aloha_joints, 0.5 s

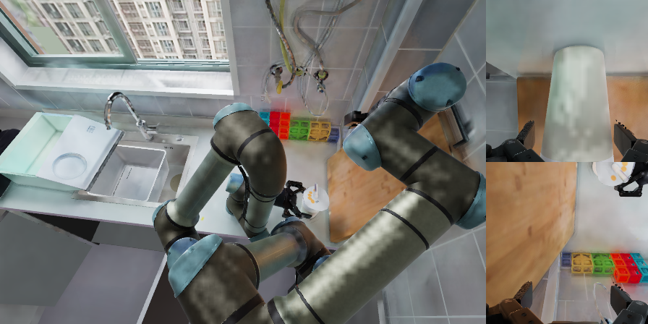R joints 45 -126 110 -95 -71 -41, 374 -276 420, 48 -1 -88, 0 100 -1, 87. L joints 39 -44 144 -258 -131 15, 262 -173 89, -5 -96 -29, 100 -5 0, 87. Camera -118 -33 983, 52 13 -85, 14 -99 -7
[0.686, -0.772, 2.509, -4.497, -2.280, 0.264, 1.00, 0.779, -2.208, 1.916, -1.664, -1.237, -0.714, 0.99]

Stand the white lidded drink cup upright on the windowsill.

[0.682, -0.772, 2.506, -4.495, -2.274, 0.265, 0.31, 0.779, -2.208, 1.916, -1.664, -1.237, -0.714, 1.00]
